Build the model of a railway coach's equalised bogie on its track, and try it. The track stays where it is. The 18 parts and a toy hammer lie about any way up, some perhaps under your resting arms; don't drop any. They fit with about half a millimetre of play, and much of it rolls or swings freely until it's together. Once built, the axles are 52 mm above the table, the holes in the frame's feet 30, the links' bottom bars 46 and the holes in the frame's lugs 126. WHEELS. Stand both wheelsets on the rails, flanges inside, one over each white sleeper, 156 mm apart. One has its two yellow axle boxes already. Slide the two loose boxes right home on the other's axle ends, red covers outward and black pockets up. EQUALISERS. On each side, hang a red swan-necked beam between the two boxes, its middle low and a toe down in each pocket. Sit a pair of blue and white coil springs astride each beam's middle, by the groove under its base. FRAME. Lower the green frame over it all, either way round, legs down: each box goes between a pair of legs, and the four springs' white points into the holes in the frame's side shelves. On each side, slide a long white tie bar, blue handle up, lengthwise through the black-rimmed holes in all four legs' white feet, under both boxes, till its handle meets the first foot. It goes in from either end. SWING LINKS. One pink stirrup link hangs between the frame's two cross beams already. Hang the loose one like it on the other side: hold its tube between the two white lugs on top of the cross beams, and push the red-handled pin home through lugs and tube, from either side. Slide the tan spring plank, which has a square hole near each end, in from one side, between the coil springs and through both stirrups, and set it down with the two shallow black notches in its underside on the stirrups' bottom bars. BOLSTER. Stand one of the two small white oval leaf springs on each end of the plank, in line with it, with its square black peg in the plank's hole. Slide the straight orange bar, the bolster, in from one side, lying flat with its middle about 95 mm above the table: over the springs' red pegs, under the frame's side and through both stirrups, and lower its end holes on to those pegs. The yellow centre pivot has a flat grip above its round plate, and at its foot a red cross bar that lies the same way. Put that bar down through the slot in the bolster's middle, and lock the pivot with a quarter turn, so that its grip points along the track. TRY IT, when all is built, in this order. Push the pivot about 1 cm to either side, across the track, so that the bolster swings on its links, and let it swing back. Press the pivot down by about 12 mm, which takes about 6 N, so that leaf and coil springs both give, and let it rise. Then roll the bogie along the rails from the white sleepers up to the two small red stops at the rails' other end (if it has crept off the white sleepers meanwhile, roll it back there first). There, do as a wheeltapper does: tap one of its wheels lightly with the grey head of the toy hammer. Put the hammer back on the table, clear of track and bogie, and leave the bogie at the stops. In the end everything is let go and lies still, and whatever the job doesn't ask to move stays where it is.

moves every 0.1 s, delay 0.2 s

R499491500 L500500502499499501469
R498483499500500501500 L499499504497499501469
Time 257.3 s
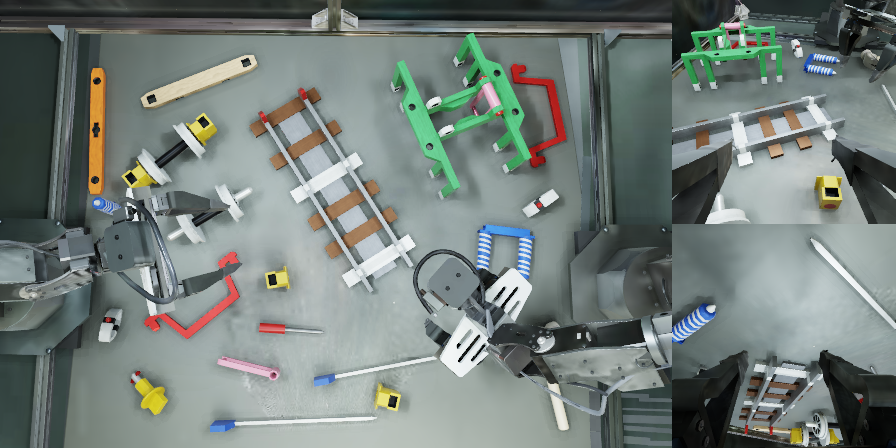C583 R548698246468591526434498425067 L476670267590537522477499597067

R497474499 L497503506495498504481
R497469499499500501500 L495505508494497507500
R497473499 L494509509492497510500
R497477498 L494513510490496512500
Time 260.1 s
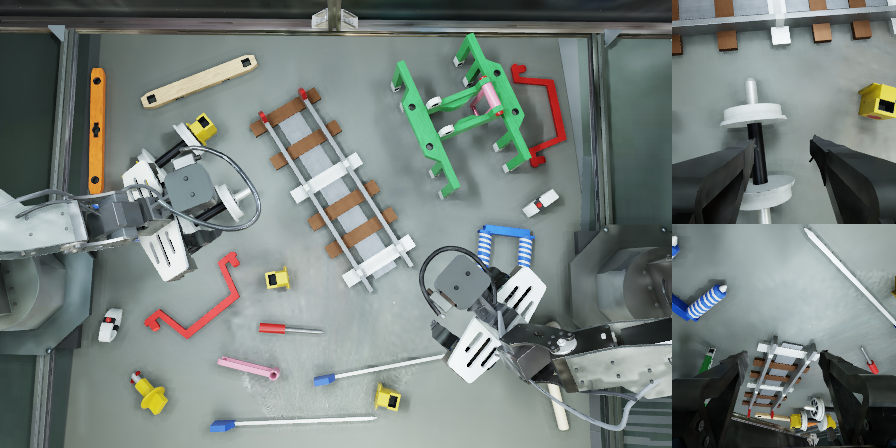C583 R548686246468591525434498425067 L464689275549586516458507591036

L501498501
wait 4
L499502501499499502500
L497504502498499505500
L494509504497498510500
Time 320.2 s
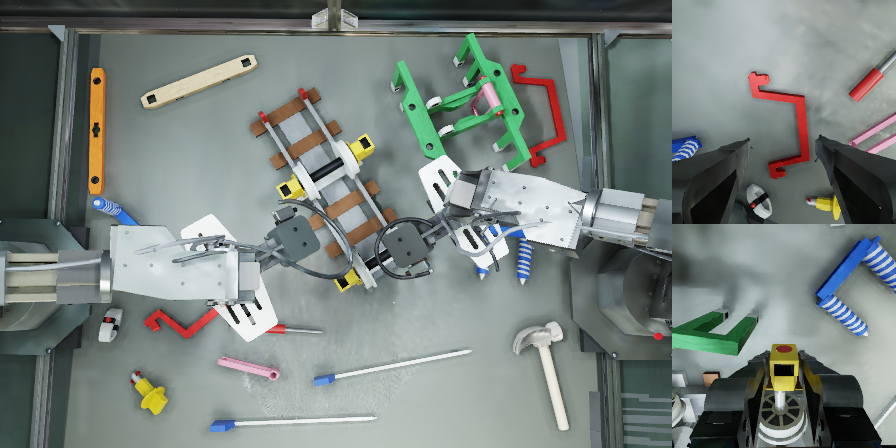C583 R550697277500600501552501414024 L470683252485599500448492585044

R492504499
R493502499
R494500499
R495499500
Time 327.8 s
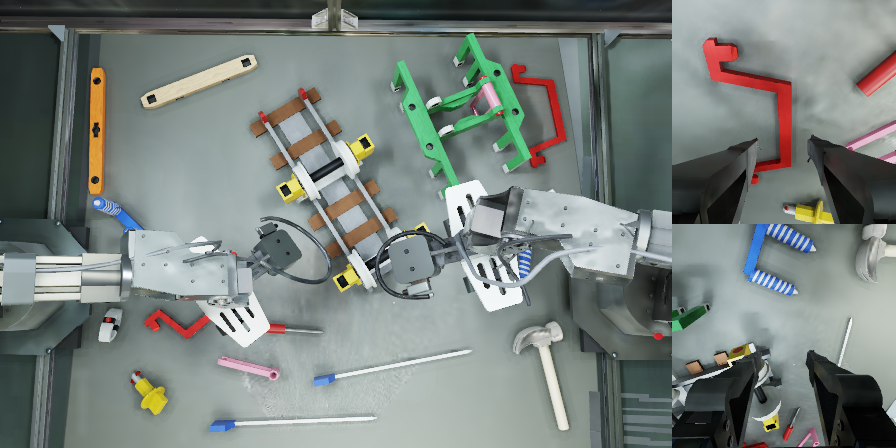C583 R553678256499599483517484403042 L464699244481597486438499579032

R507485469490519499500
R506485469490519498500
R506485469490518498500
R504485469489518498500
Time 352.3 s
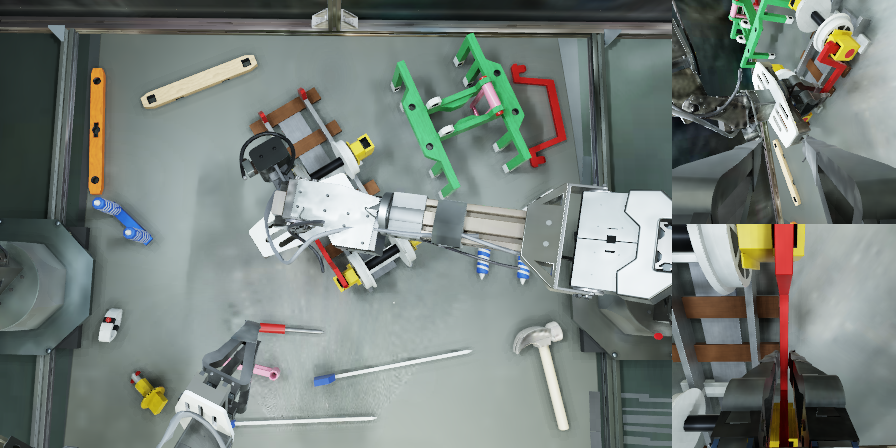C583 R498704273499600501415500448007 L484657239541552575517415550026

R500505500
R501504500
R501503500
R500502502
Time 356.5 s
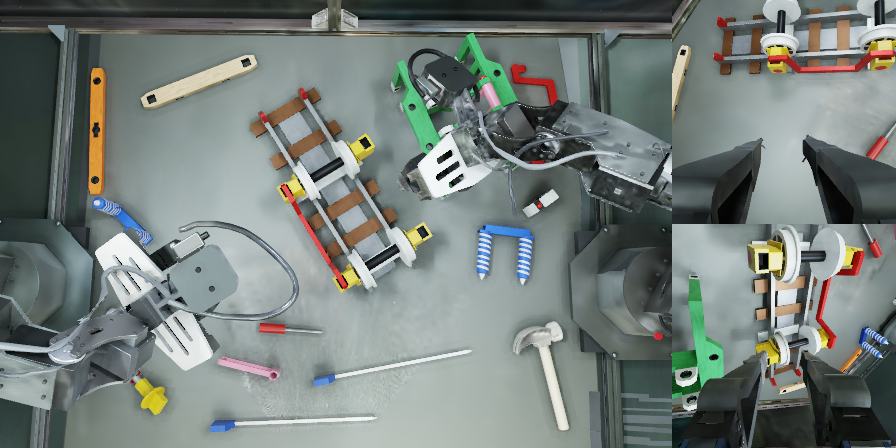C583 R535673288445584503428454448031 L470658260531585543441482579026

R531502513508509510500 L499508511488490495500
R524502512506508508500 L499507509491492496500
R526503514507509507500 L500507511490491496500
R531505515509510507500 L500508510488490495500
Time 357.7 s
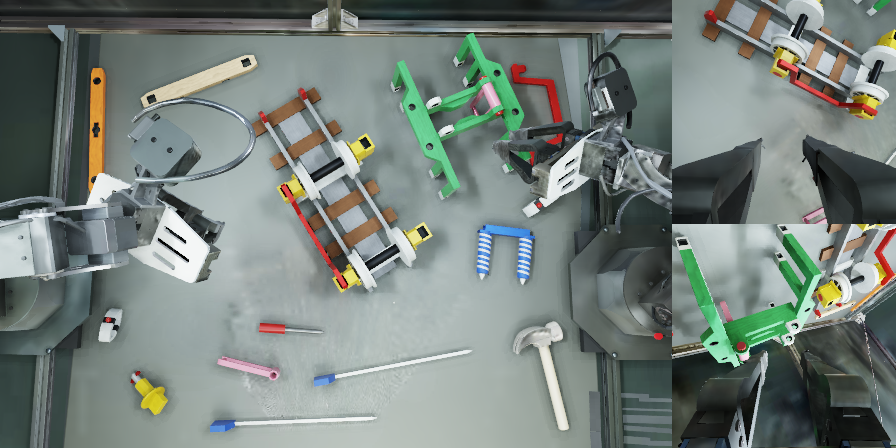C583 R566674302436557552423456453031 L471659271541589520417527550026

R541513519511516495500 L507511515485488493500
R527511512506511496500 L506510510489492496500
R527513511504510494500 L510507510491493496500
R531516512504512491500 L515505511490492495500
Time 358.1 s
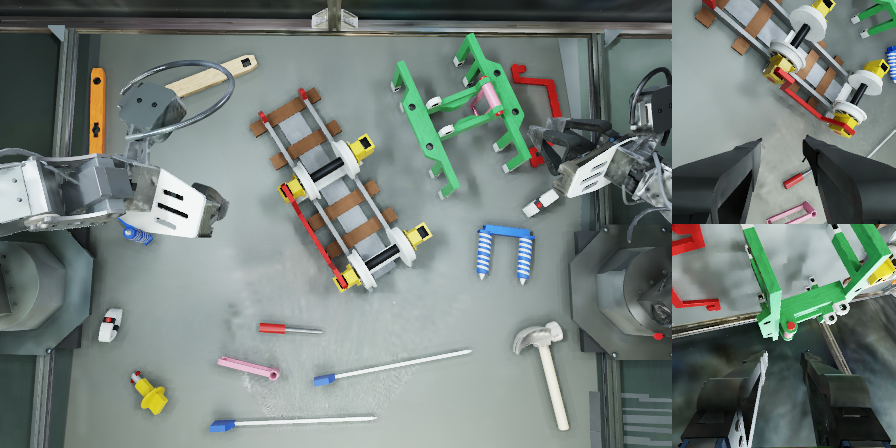C583 R579675308447549570415464461031 L472659276547587512415542531026

R526514511503510492500 L513503511492494496500
R527519510499511490500 L517500510494495496500
R530525510497512488500 L521499507495496496500
R525524508495512491500 L519499506496497496500
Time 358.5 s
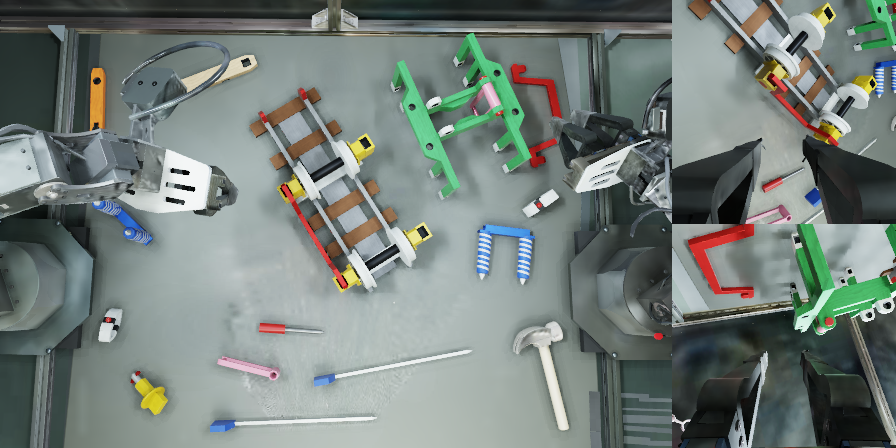C583 R587678311459548577409476467031 L476659279550586508415548521026

R521524508494510491500 L516501506496498497500
R519524509494508489500 L515502506497498498500
R515520508494506490500 L513501506
R510518506495505493500 L508502504
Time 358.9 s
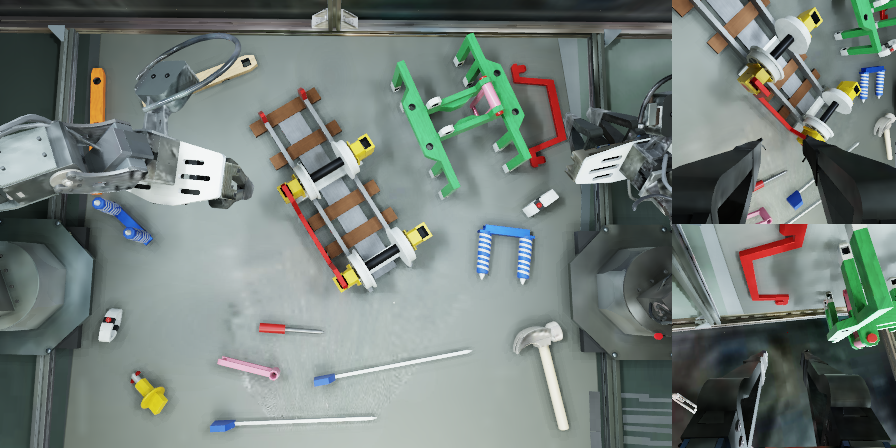C583 R595685314474555580403486478031 L481659280553584506416552516026

R506517503494503495500 L506503503
R504515502495502495500 L505502503
R503513501495501496500 L505503502
R502512501496501497500 L504502503
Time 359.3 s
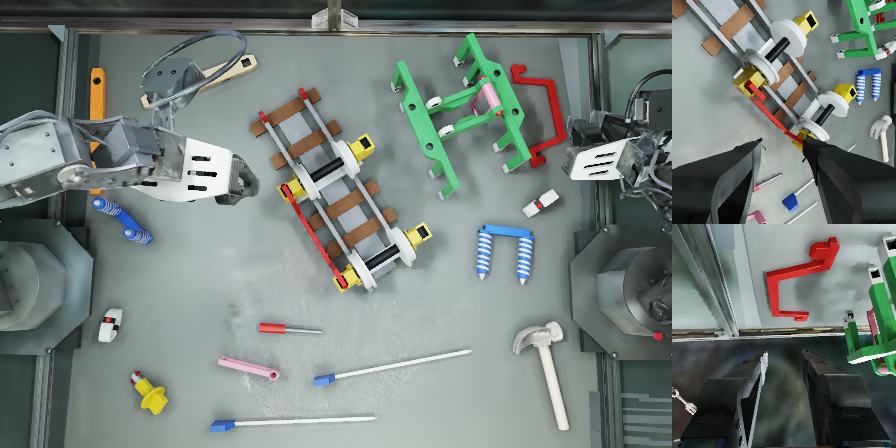C583 R599691315482561577402492483031 L482659280554584506416552516026

R501510501497501497500 L504501502
R501508502497501498500 L502501502
R501508502497501498500
R500507502497501498500
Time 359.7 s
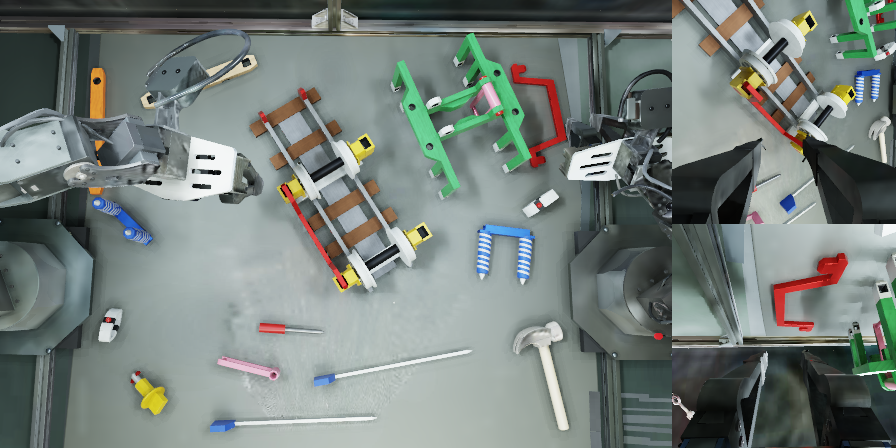C583 R599693315484563576402495483031 L483659281554584505416553515026

R501508503497501498500
R501507503497501498500
R501506502
R501504502
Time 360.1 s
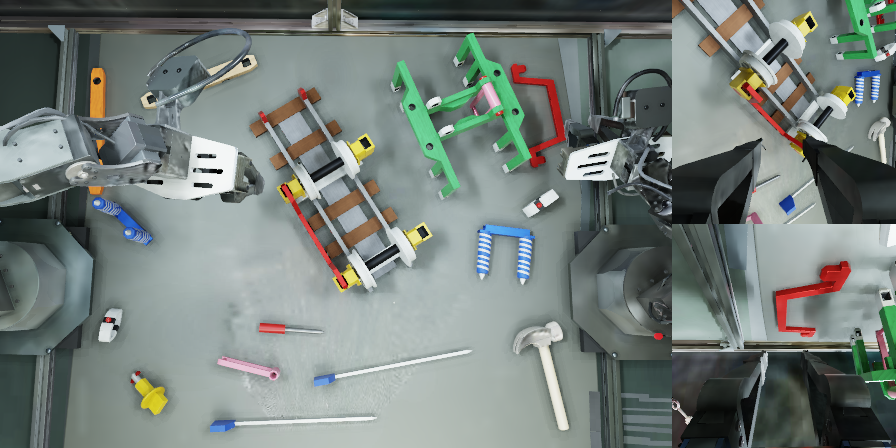C583 R599695315485565575401496483031 L483659281554584505416552515026

R501503502
R500503502
R500503502
R500502501
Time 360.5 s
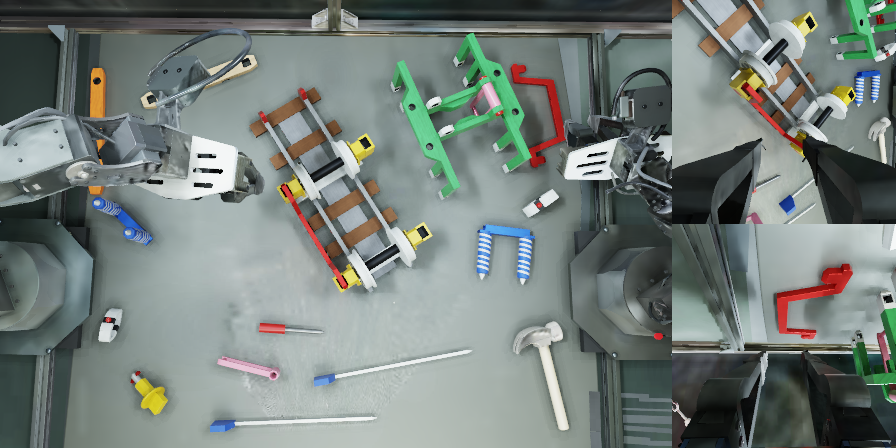C583 R600695315485566574401496484031 L483659281554584505416552515026

hold
hold
hold
hold
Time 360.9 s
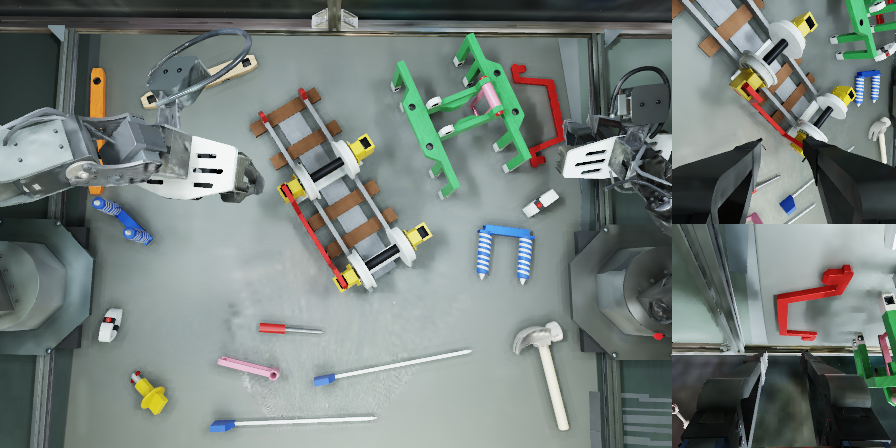C583 R600696315486566574401496484031 L483659281554584505416552515026

hold
R500507501499500499500
R500513502498500498500
R500519504497500497500
R500519505497500497500
R500516505498499498500
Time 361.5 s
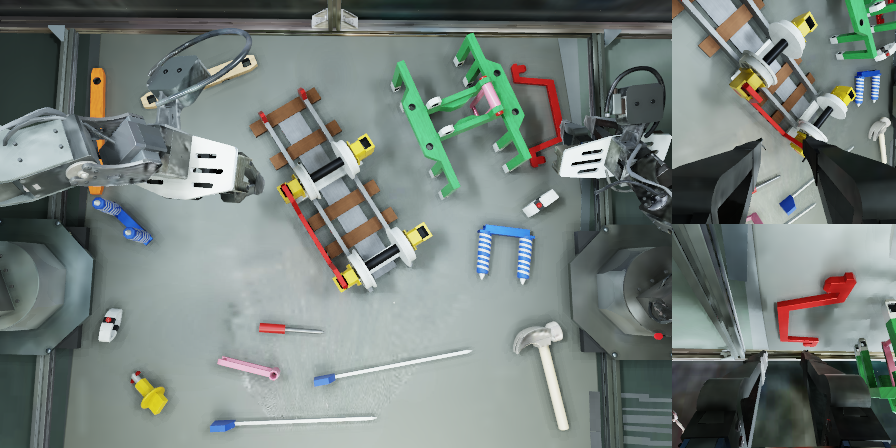C583 R600701316488569571401497485031 L483659281554584505416552515026

R500511503
R500509502
R499507503500500499500
R499507502
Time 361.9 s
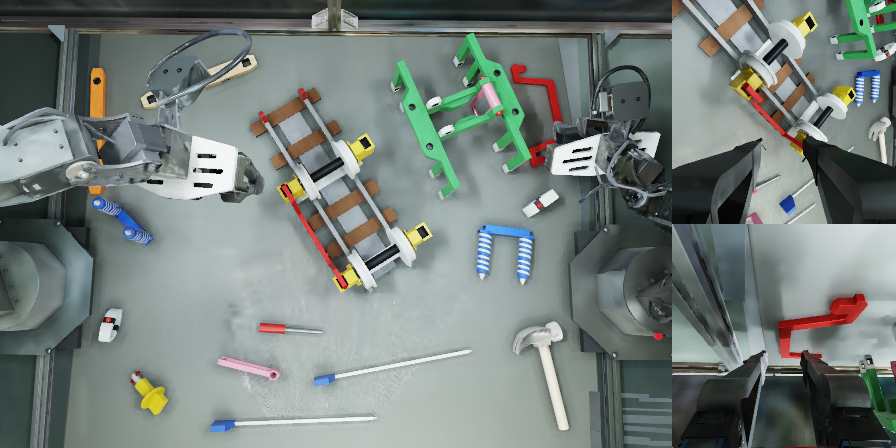C583 R599705318488571570401499485031 L483659281554584505416552515026

R499505502
R499505502
R499503501
R499502501
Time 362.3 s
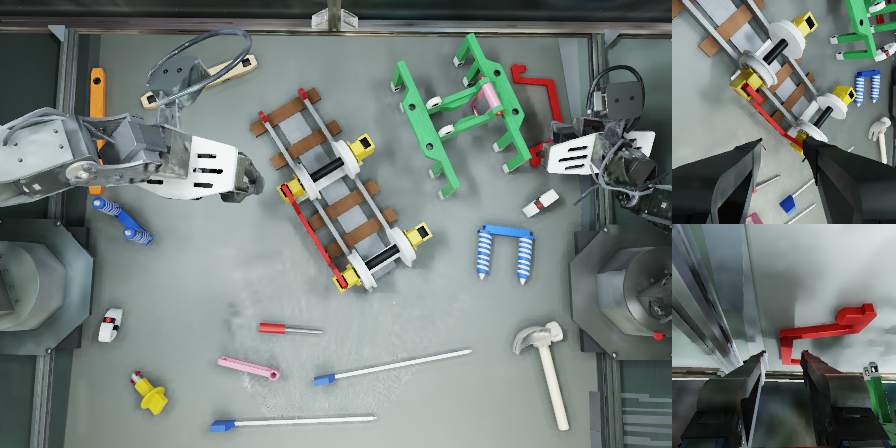C583 R599707318489571570401499485031 L483659281554584505416552515026

R499503501
R500503501
hold
hold
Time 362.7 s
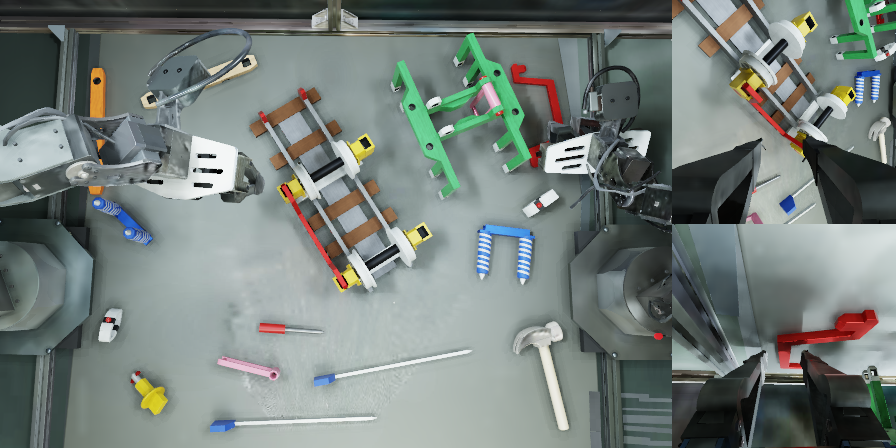C583 R599709319489571570401499484031 L483659281554584505416552515026

hold
hold
R500499500500500501468
R501500500500500500468
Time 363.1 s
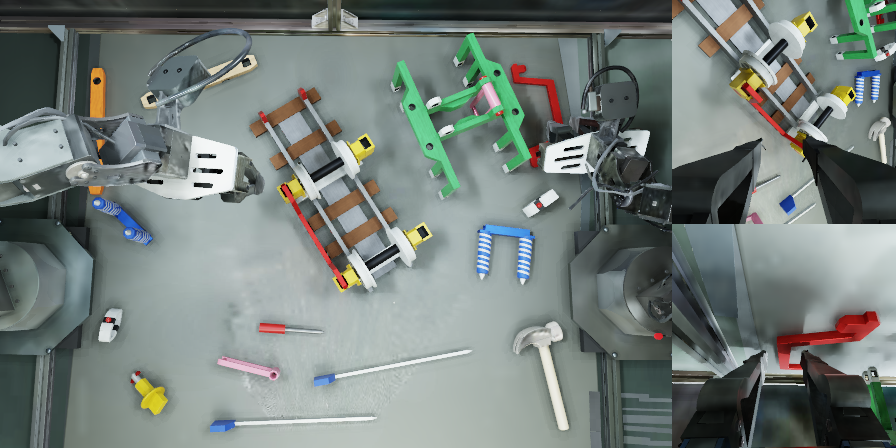C583 R599709319488571570401499484024 L483659281554584505416552515026

R501500499500500500482
R500500499500500500489
R500500499500500500489
R500500499500500500489
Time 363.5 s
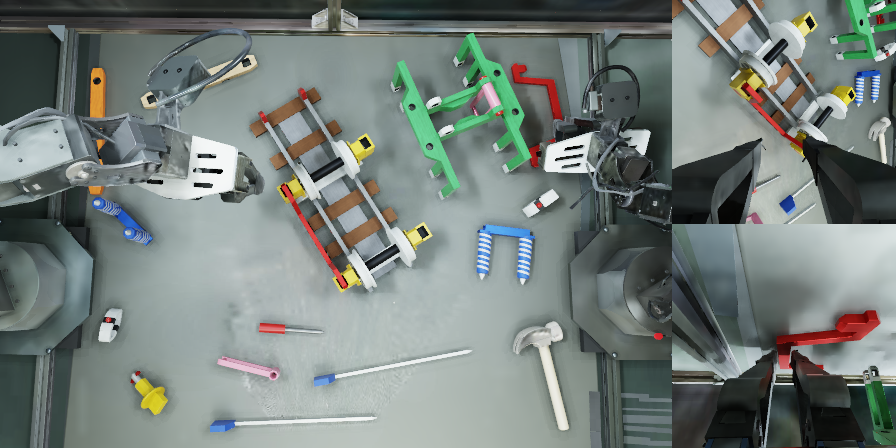C583 R599708319489570570401499485011 L483659281554584505416552515026

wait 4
R500492499
R500485500501500501490
R502477495504500503490
R506473491506501504490
R508469489509501506490
R507466489511501508490
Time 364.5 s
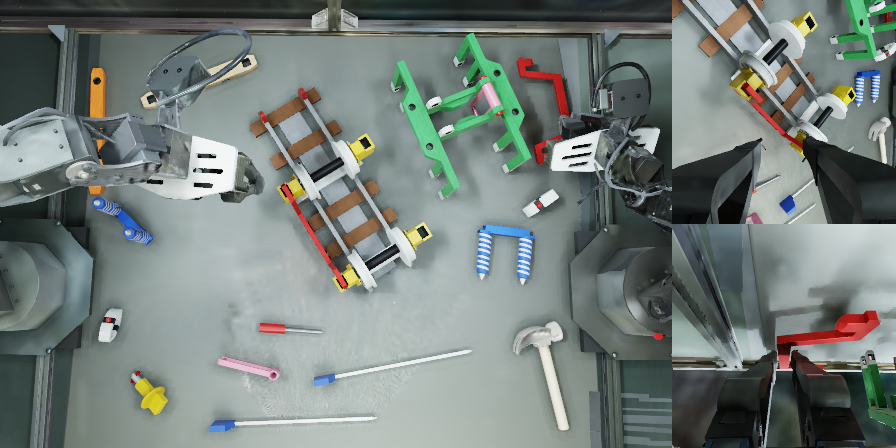C583 R600699318486565575401497484011 L483659281554584505416552515026

R503466490513501510490
R500466490515500512490
R498467490515499512490
R496467491515498513490
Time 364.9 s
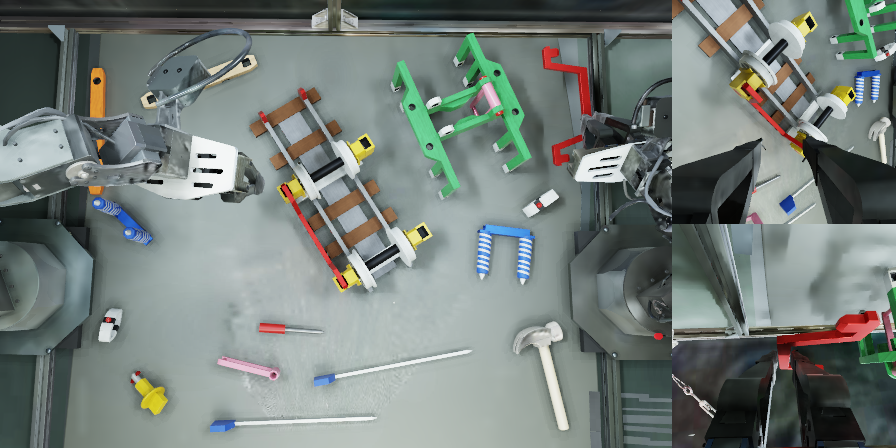C583 R602688314481551584402489485011 L483659281554584505416552515026

R493469492513498514490
R490469493512497514490
R486469493510495515490
R484468493509495516490
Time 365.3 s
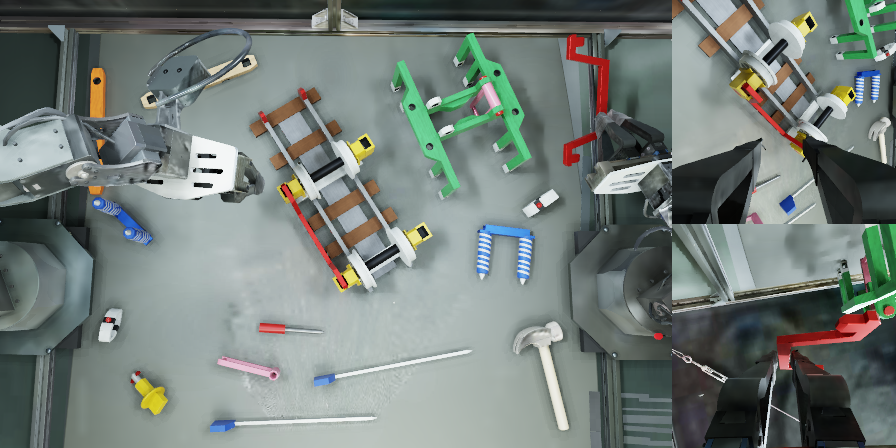C583 R600675311472530591405475479011 L483659281554584505416552515026

R480468493507494516490
R476466493505493516490
R481473496503495512490
R479473497501494513490
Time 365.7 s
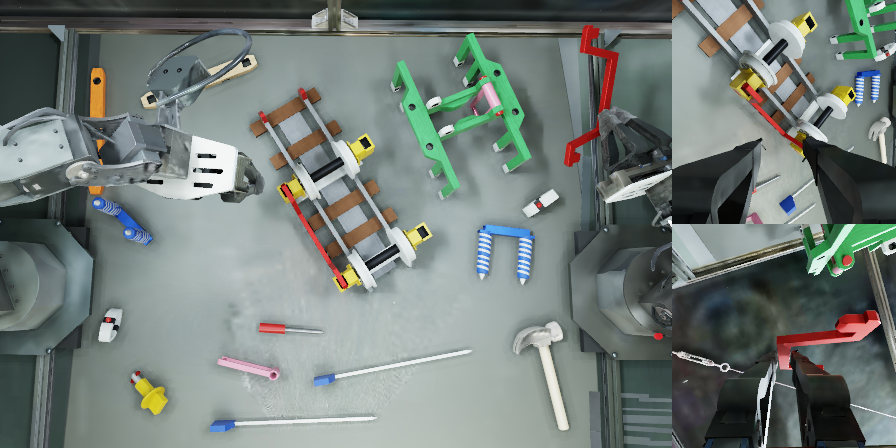C583 R593664308460513591415457469011 L483659281554584505416552515026

R474471496500493515490
R469467495498491516490
R464467493497490515490
R474477496498494509490
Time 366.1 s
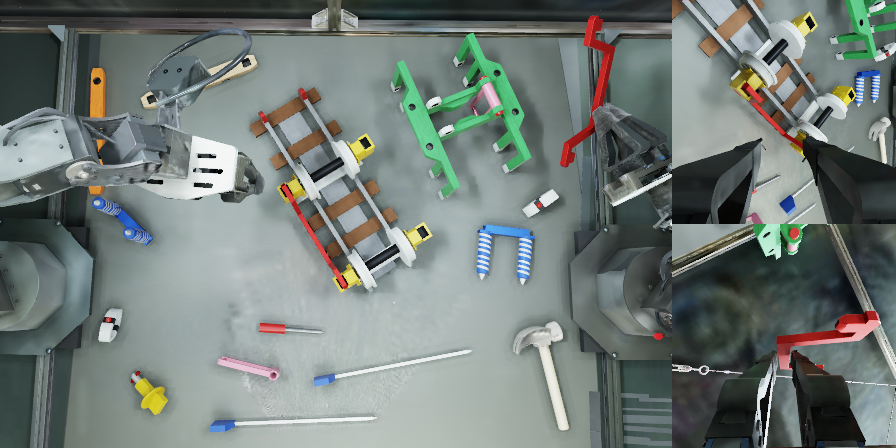C583 R587656306452506588426443464011 L483659281554584505416552515026

R472478496496494509490 L505499505
R468477496494493511490 L511498509
R473481497495494509490 L510497509
R469481496495495508490 L516495514
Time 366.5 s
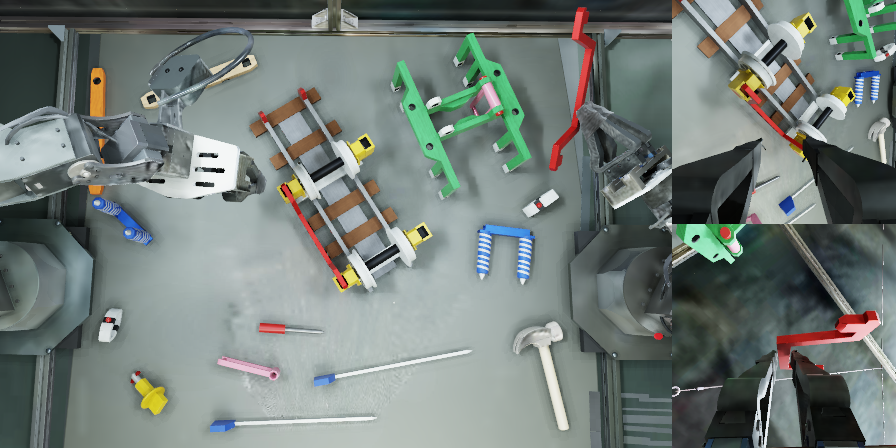C583 R577648304444503583440429462011 L485659282554584505416552516026

R464479496493495509490 L524493520
R466480495494495508490 L522494520
R466483497493496508490 L524493522
R464484498492497508490 L527492523
